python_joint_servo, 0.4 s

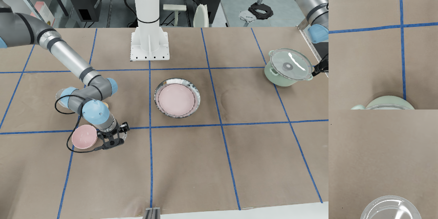R joints 45 -40 59 -73 119 38, 638 -179 25, 0 0 -100, 29 -96 0, 80. L joints -89 -86 -100 -82 -131 4, 446 834 234, -6 9 -99, -6 -99 -9, 87. Camera 857 24 807, -41 6 -91, 6 100 3
right.servo_j([0.785, -0.706, 1.025, -1.277, 2.084, 0.659])
right.gripper.move(0.080)
left.servo_j([-1.556, -1.499, -1.737, -1.433, -2.283, 0.073])
left.gripper.move(0.087)

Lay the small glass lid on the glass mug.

right.servo_j([0.779, -0.703, 1.009, -1.264, 2.080, 0.663])
